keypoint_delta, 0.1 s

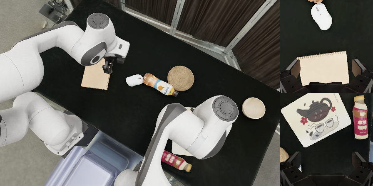R 213 831 104, -2 100 0, -57 -1 -82, 85. L -126 887 404, 2 100 1, -28 1 -96, 85. Camera 1124, 0 96 28, 100 0 0

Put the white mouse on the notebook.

L550566511521497492465502500
